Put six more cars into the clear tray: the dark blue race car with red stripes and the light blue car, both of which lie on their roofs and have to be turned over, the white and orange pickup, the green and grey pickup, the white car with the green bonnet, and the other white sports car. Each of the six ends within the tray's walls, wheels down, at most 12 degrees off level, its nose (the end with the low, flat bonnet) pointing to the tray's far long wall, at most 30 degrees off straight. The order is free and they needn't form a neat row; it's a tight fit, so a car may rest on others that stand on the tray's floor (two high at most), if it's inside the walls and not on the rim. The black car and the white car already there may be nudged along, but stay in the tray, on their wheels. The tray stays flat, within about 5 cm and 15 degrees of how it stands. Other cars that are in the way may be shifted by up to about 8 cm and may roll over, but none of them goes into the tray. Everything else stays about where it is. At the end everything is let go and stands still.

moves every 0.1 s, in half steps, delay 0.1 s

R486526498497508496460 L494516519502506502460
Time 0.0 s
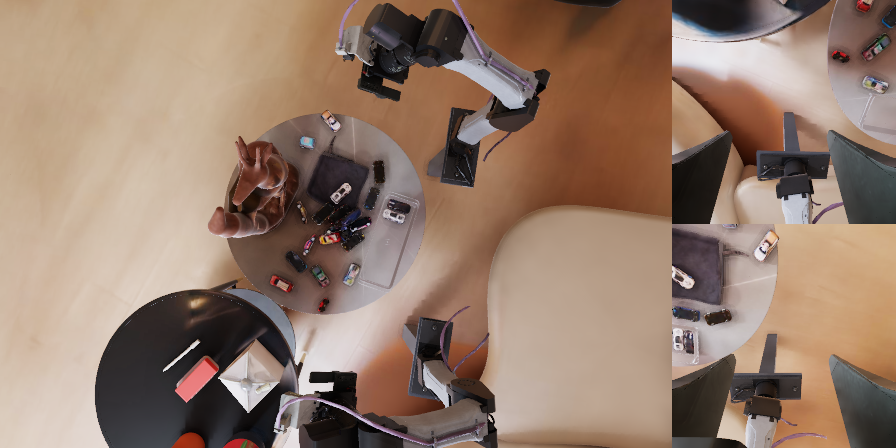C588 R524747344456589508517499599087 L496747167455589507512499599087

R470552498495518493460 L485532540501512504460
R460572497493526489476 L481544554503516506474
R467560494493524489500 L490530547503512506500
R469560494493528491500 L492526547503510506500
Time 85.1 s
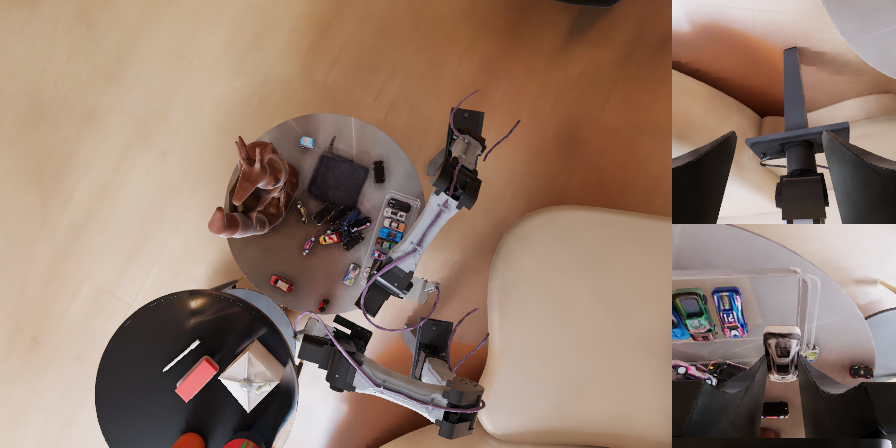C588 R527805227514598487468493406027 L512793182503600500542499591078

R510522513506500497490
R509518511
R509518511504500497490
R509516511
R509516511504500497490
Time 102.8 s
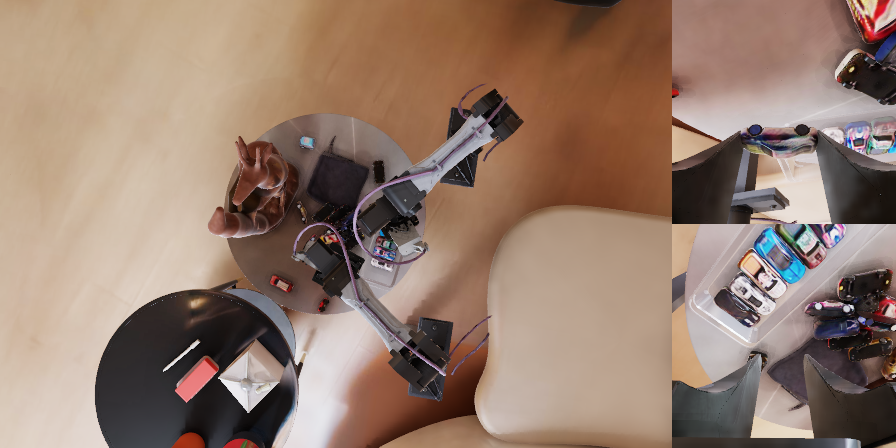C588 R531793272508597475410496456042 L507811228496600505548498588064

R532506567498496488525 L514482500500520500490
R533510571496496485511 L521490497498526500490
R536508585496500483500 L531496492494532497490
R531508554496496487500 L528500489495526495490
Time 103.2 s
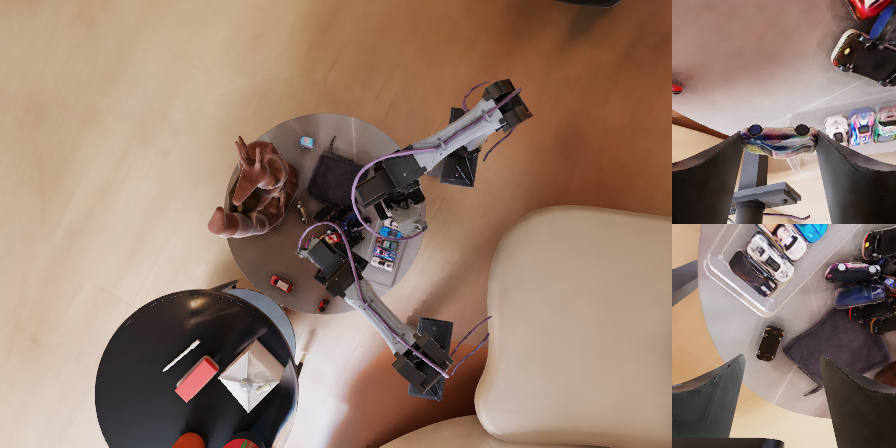C588 R532791285509596474409497459069 L509809228496600505557498582064

R530508550493494489500 L524500489495526495490
R531510560491496489500 L521498493496530498490
R530508578492498487500 L525494495496534499490
R526508548491496491500 L529492496498542500490
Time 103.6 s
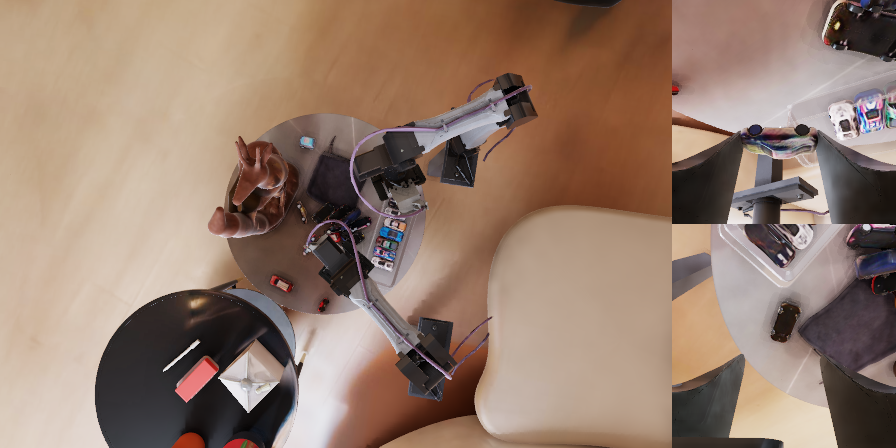C588 R533789299510595472407499462070 L512809227498600503569499572064

R524512515493492491500 L531490494496548499490
R527516495495492491500 L531492494496552499490
R529516496495494489500 L533492494496554499490
R529516496495496489500 L531494494496554499490
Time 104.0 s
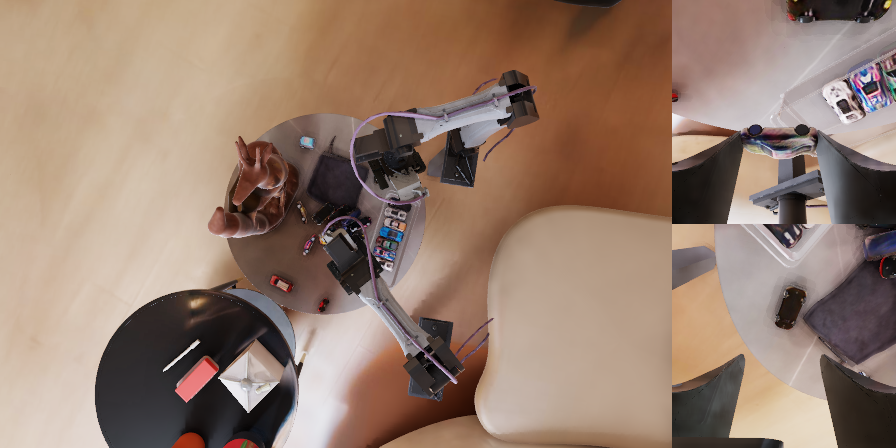C588 R533789301510595471408497460070 L516808227497600504583500556064

R529516498497498490500 L531492494496554499490
R523512497497500492500 L531494494496556499490
R512504498 L531494492496556499490
R508502499 L531494492494556499490
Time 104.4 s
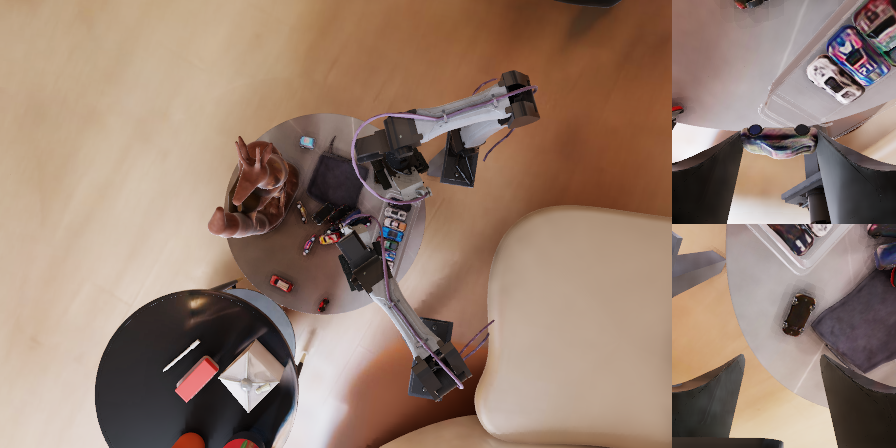C588 R536791301514594470409500459070 L521806227497600504596502528064

L531494494494556499490
L529496494496556499490
L529496494496556499490
L529498494496554499490
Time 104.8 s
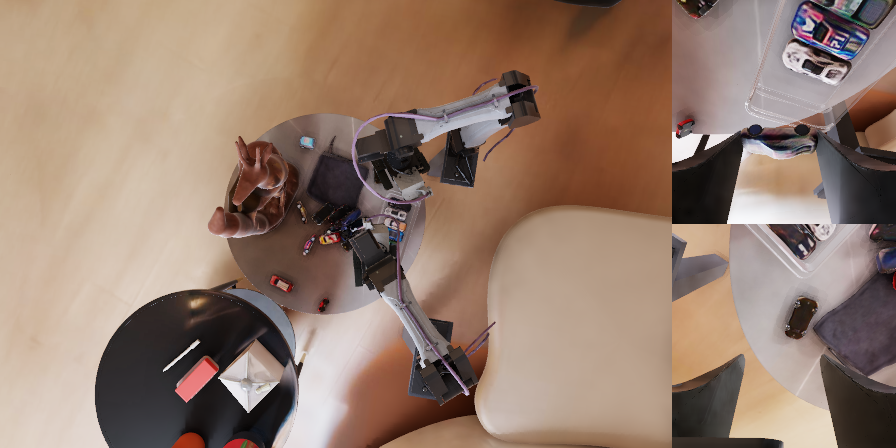C588 R536791301514594469409500459070 L525805226497600504600503500064

L529500496494554499490
L523510497496544499490
L516518498496532499490
L512520500498524500490
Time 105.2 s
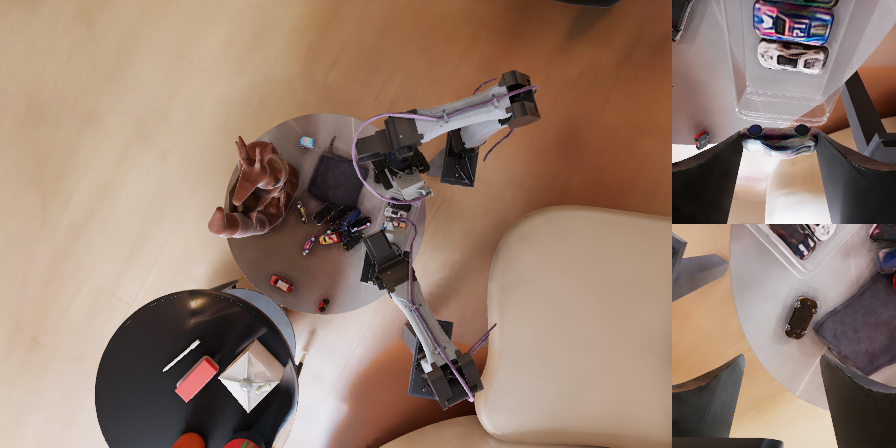C588 R536791301514594469409501459070 L528805226497600503598503479064

L510516501500516500490
L505514505500510498490
L501510508502506500490
L498512512
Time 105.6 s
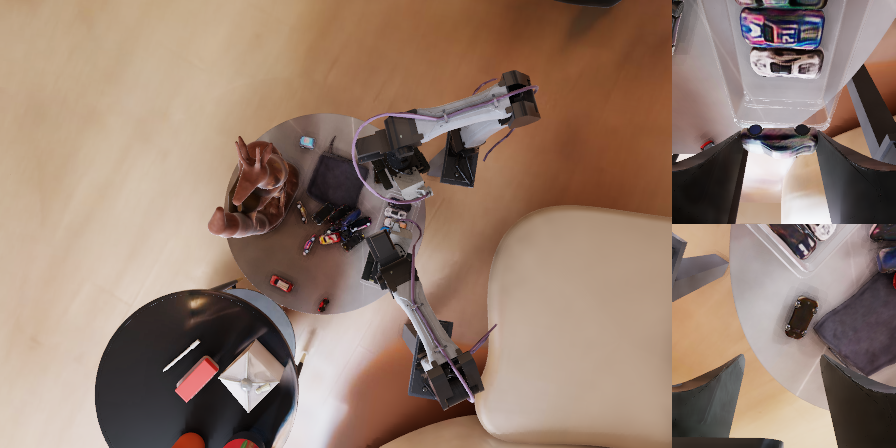C588 R536791301514594469409501459070 L528807227496600505596505471064

L503512506
L506510503
L506510501
L506510501
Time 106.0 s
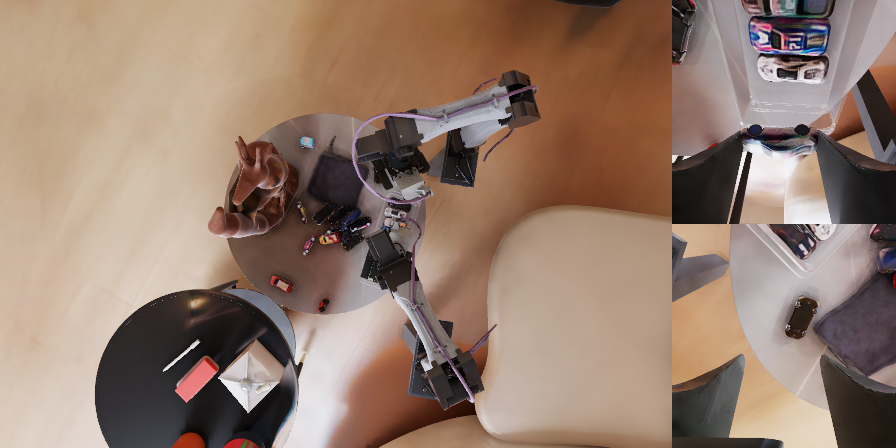C588 R536791301514594469409501459070 L528807228495600506595506471064

L506510501
L506510501
L506510499
L504510499
L502508498
L502504500
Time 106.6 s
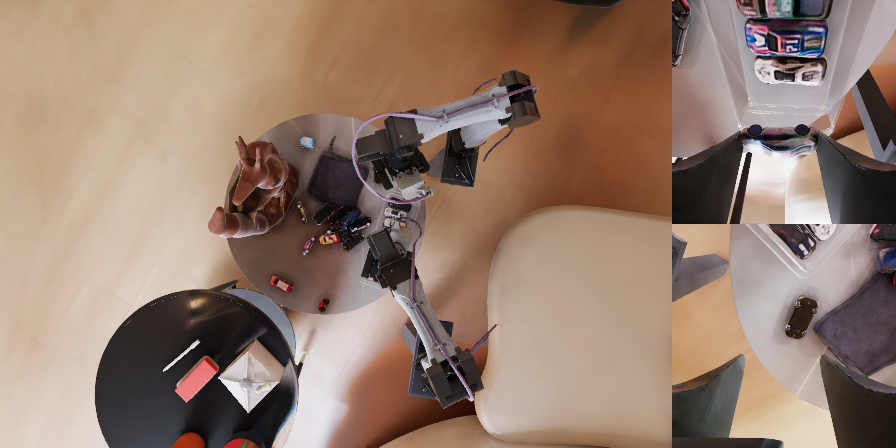C588 R536791301514594469409501459070 L528808228496600505595505470064

hold
hold
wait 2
L508518503499494492490
L515534506498490488490
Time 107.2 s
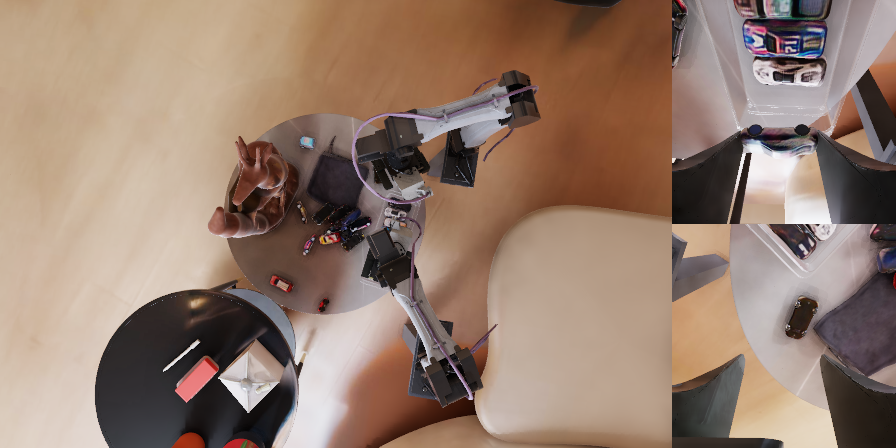C588 R536791301514594469409501459070 L529809228497600504595504470064

L517536508498488486490
L512534503495490489490
L506530499495494493490
L502524498497496496490
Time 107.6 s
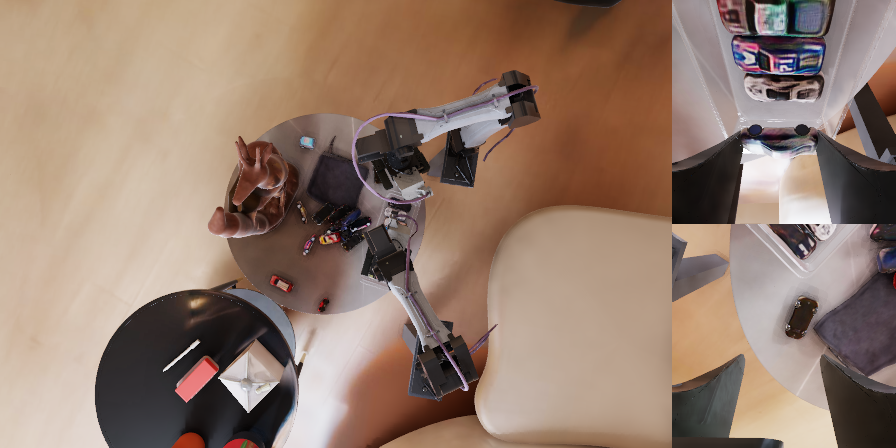C588 R536791301514594469409501459070 L529814229501600501596500472064

L502520498497496496490
L504518499
L504520499497496496490
L504516499
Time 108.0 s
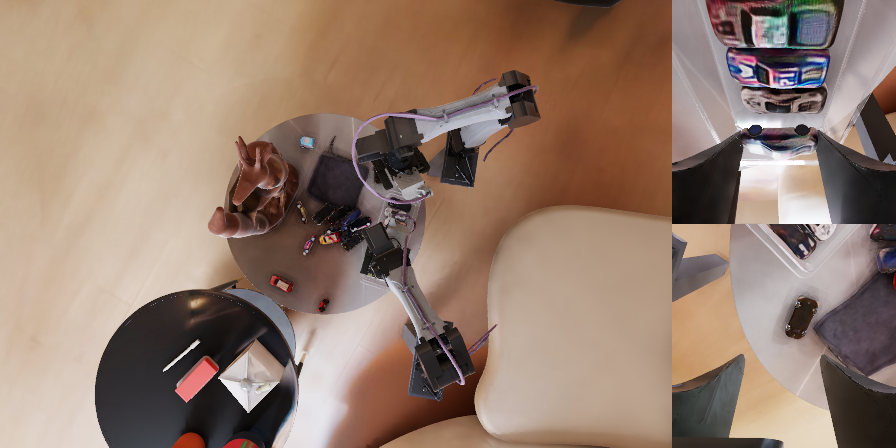C588 R536791301514594469409501459070 L529817229502600498596498472064

L504516499
L504518499498496498490
L504516497497496496490
L505514495497496496490
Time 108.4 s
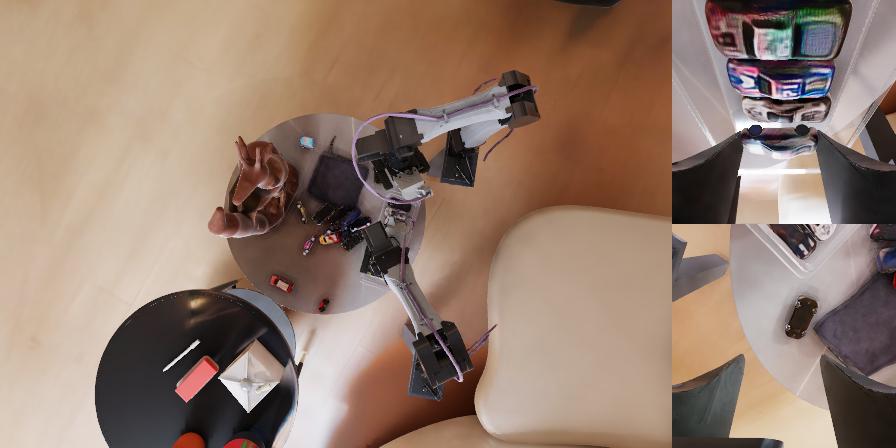C588 R536791301514594469409501459070 L529820229502600497596497472064

L504508497
L504504499
L504502499
L504502499
L504502499
L504502499
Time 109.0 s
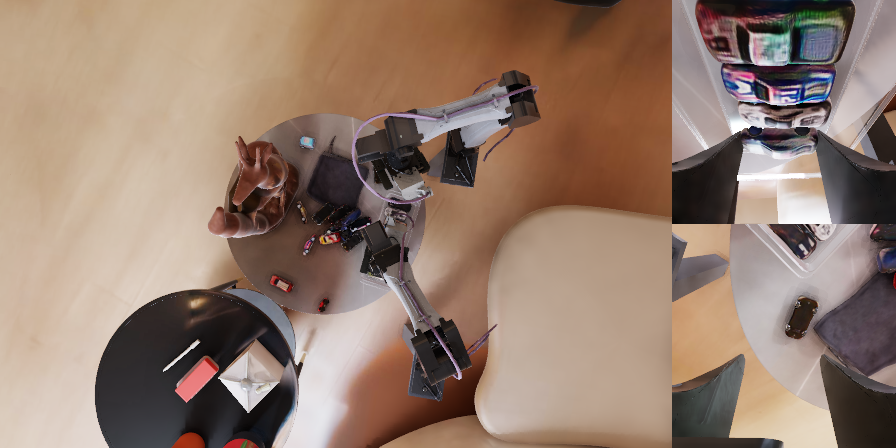C588 R536791301514594469409501459070 L530821229503600496596496473064

L502502498
hold
hold
hold
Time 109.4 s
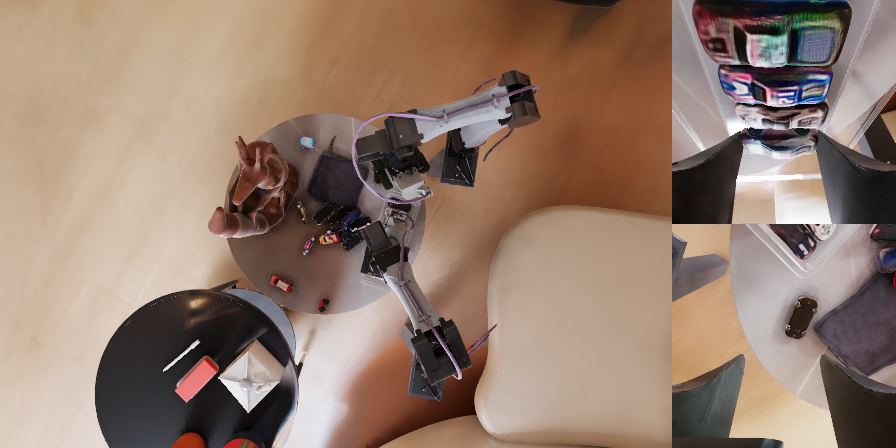C588 R536791301514594469409501459070 L530821229504600496596495474064

hold
L500500500500500500514
L500500500500500500507
L500500500500500500505
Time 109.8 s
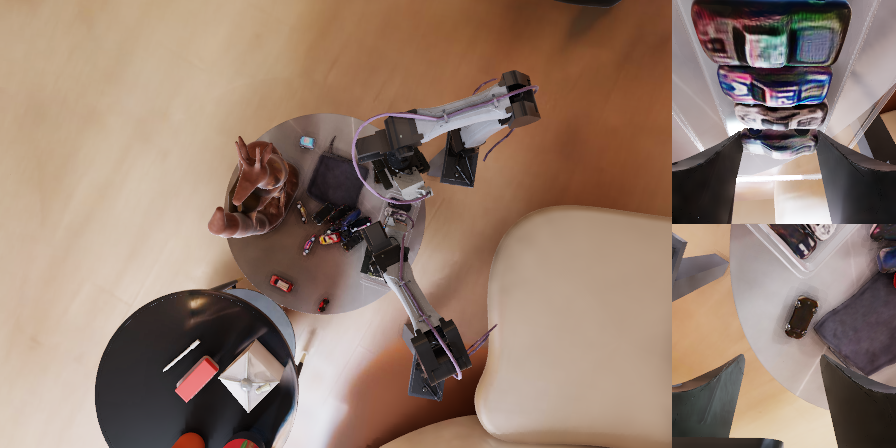C588 R536791301514594469409501459070 L530821229504600496596495474069

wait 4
L500488498502500502500
L501476496
L501462496507500505500
L498446500511500507500
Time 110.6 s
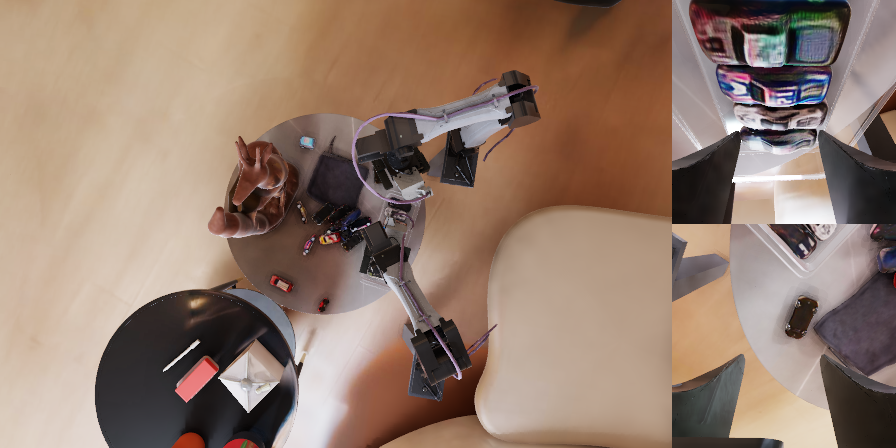C588 R536791301514594469409501459070 L530821228504600496596495474070

L498428502517500510500
L496422501519500510500
L491404511519500510500
L487386521517500510500
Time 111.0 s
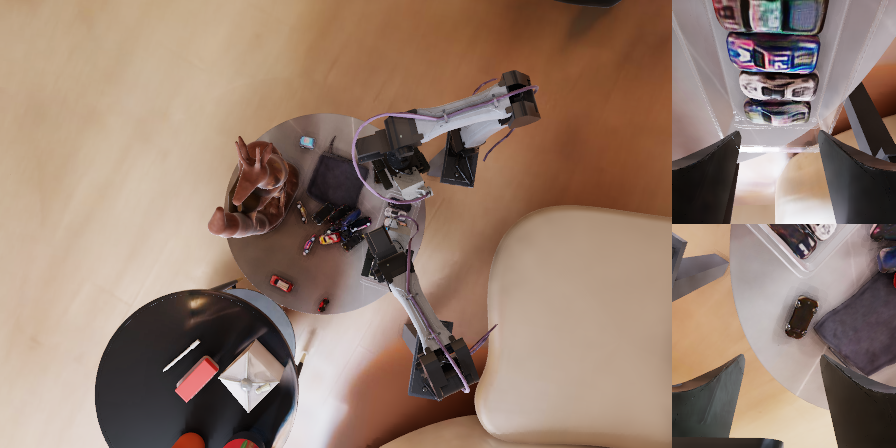C588 R536791301514594469409501459070 L531811227501600502597499474070

L484378528517500508500
L482376530519500510500
L490416517513500508500
L493454511509502505500
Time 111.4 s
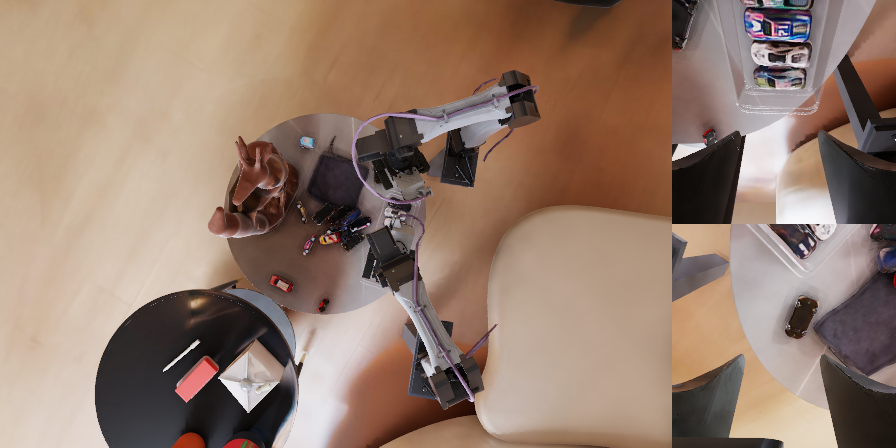C588 R536791301514594469409501459070 L530796229500600505597501474070

L495480505504500502500
L498488504
L498492502502502502500
L498492502
L498492502
L498490502
L496492501
L496492501
L496492501
L498492502
L498492502
L498492502
L496492503
L496492503
L496492503
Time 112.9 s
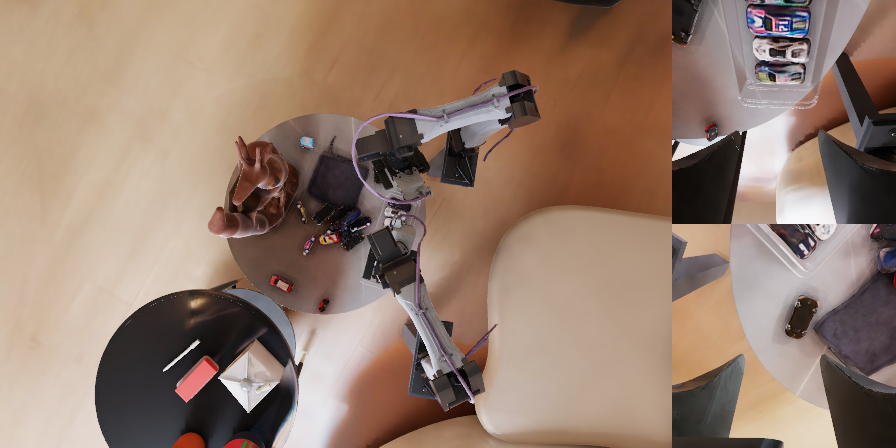C588 R536791301514594469409501459070 L530796228500600504596501474070

L498494504
L498496502
L498496502
hold
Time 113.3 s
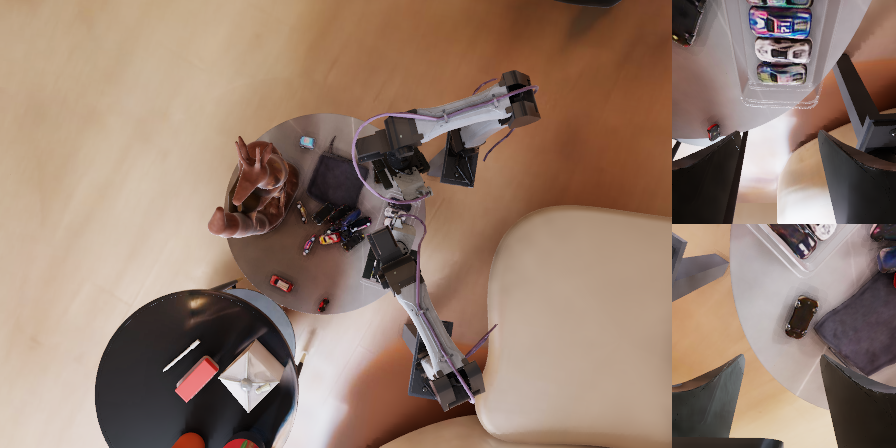C588 R536791301514594469409501459070 L530795229500600505596502473070

hold
hold
hold
hold
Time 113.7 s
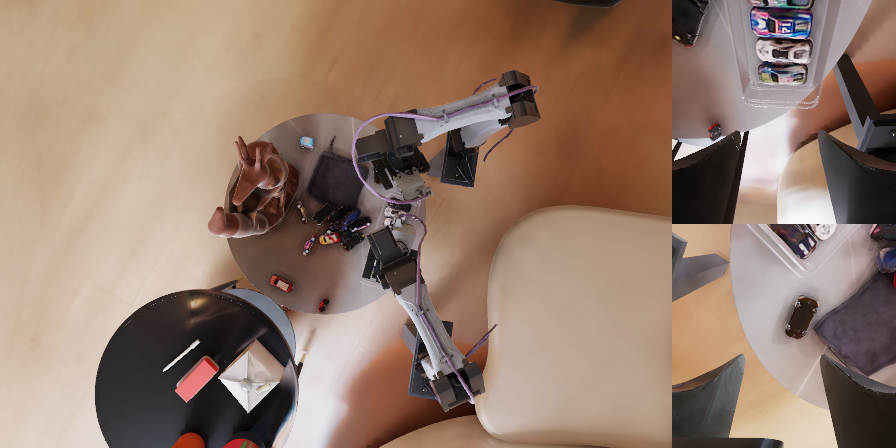C588 R536791301514594469409501459070 L530795229500600506596502473070

hold
hold
hold
hold
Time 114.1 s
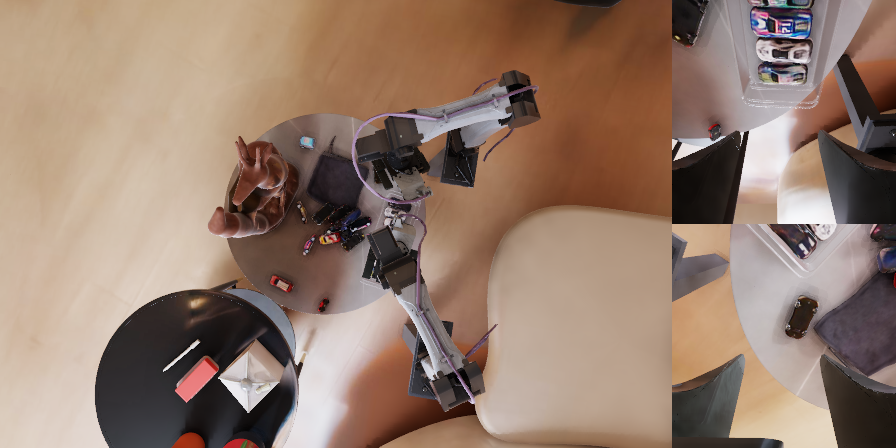C588 R536791301514594469409501459070 L530795229500600506596502473070

hold
hold
hold
hold
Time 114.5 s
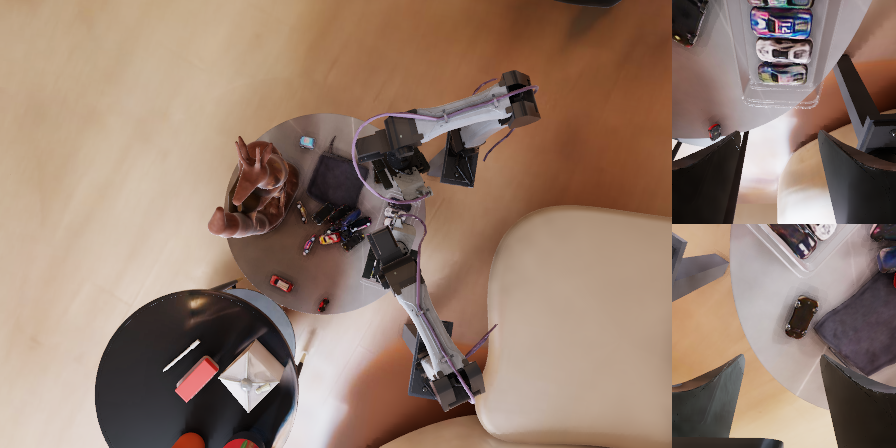C588 R536791301514594469409501459070 L530795229500600506596502473070

done
